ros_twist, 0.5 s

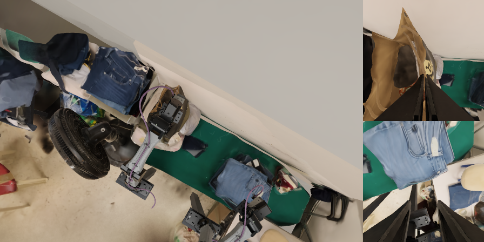R 213 -351 374, 8 -14 -99, -27 -96 11, 44. L 466 231 494, 52 8 -85, 6 -100 -6, 2. Camera 295 92 1698, 11 6 -99, 51 -86 0

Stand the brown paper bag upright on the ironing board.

right_twist: {linear: {x: 0.000, y: 0.000, z: 0.000}, angular: {x: 0.00, y: 0.00, z: 0.00}}
right_gripper: {position: 0.045}
left_twist: {linear: {x: -0.035, y: -0.143, z: 0.003}, angular: {x: 0.02, y: -0.01, z: 0.02}}
left_gripper: {position: 0.000}
